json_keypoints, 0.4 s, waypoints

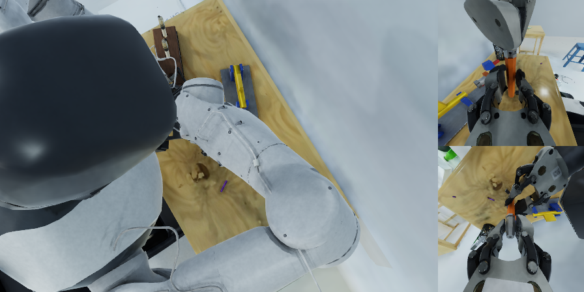R 245 -3 183, 1 -2 -100, 50 86 -1, 20. L 244 2 119, 26 -97 -1, -97 -26 -1, 18. Camera 155 -197 1359, 8 14 -99, 86 -51 0
{"right": {"points": [244.1, -0.8, 302.8, 234.9, -20.1, 183.0, 255.1, 14.7, 182.6]}, "left": {"points": [212.6, 118.2, 119.5, 225.3, -2.6, 118.6, 261.9, 7.1, 118.9]}}

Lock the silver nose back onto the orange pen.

{"right": {"points": [243.6, -1.6, 301.7, 235.1, -7.2, 181.7, 253.0, 1.6, 181.7]}, "left": {"points": [212.7, 119.0, 118.1, 234.0, 0.5, 117.9, 253.3, 5.7, 118.0]}}
